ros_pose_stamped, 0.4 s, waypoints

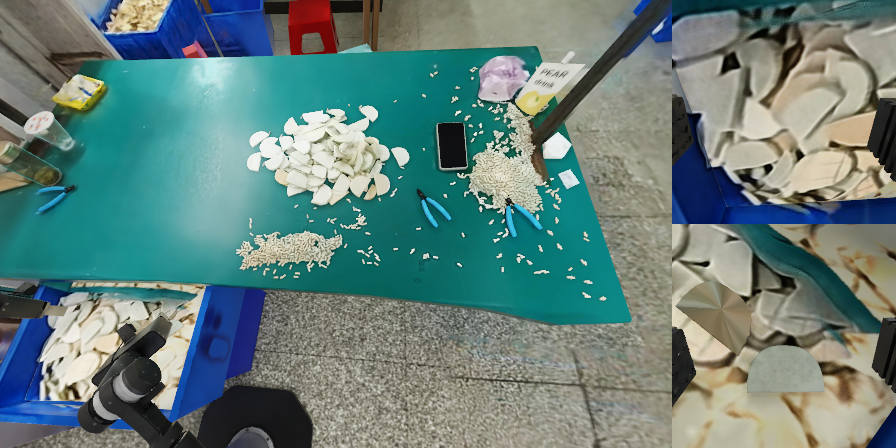R 474 105 -16, 44 47 -76, 73 -69 0, 80. L 500 372 27, 0 -1 -100, -6 -100 1, 80. Camera 489 -444 686, 39 11 -91, 8 -99 -8
right_pose: {position: {x: 0.4736, y: 0.1052, z: -0.0158}, orientation: {x: -0.863, y: -0.371, z: -0.316, w: 0.136}}
right_gripper: {position: 0.0798}
left_pose: {position: {x: 0.4996, y: 0.3717, z: 0.0272}, orientation: {x: 1.000, y: -0.028, z: 0.001, w: 0.005}}
left_gripper: {position: 0.0796}

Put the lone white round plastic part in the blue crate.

right_pose: {position: {x: 0.4722, y: 0.1012, z: -0.0085}, orientation: {x: -0.865, y: -0.366, z: -0.318, w: 0.131}}
right_gripper: {position: 0.0800}
left_pose: {position: {x: 0.4993, y: 0.3719, z: 0.0273}, orientation: {x: 1.000, y: -0.029, z: 0.000, w: 0.006}}
left_gripper: {position: 0.0798}
